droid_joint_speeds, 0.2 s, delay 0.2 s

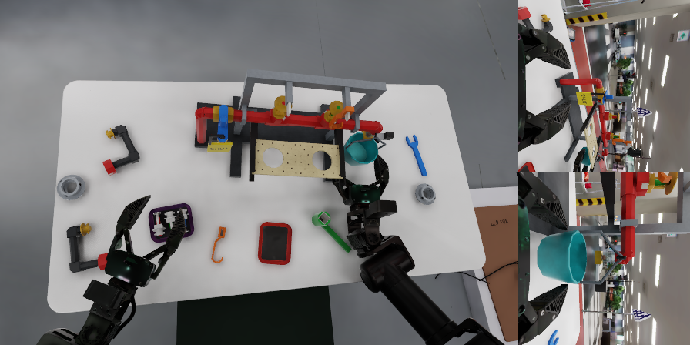R joints -10 -21 37 -66 -23 -32 -30, 570 -235 74, 100 -10 1, -10 -100 0, 95. L joints 37 64 -8 -113 44 -29 4, 419 268 180, 90 -43 -10, -44 -90 -1, 65. Camera 306 191 850, 24 -17 -95, -7 -98 16

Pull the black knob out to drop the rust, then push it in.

[0.31, -0.16, 0.02, -0.39, 0.10, 0.00, -0.19, 0.00, 0.00, 0.00, 0.00, 0.00, 0.00, 0.00, 0.00, 0.31]
